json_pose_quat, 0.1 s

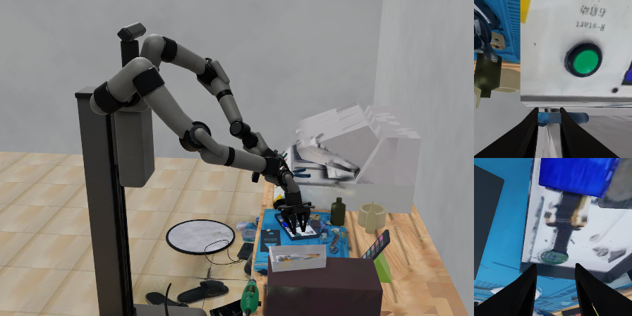R 575 -104 31, 20 -29 -94, 81 59 -1, 36. L 530 143 139, 74 12 -66, -16 99 0, 19. Camera 562 -1744 889, -11 93 -34, 99 12 0
{"right": {"position": [0.575, -0.104, 0.031], "rotation": [0.157, 0.444, 0.878, -0.087], "gripper": 0.036}, "left": {"position": [0.530, 0.143, 0.139], "rotation": [0.409, -0.075, 0.909, 0.032], "gripper": 0.019}}

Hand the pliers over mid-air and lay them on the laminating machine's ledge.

{"right": {"position": [0.573, -0.102, 0.025], "rotation": [0.154, 0.443, 0.879, -0.084], "gripper": 0.037}, "left": {"position": [0.532, 0.141, 0.131], "rotation": [0.406, -0.072, 0.910, 0.030], "gripper": 0.000}}
